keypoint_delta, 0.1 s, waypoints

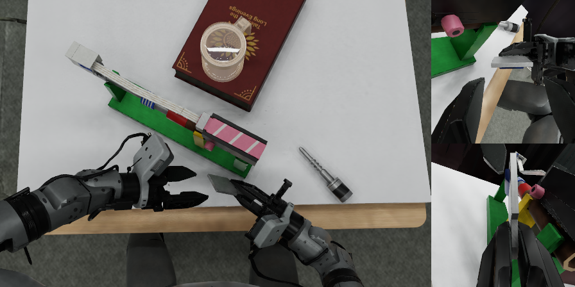R 33 847 82, -82 -4 58, 51 -52 69, 5. L -33 800 78, 88 47 8, 37 -58 -72, 52. Camera 952, 0 98 18, 100 0 0

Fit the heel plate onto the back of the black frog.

R500500499501500503496504497 L512504502502499496498504503
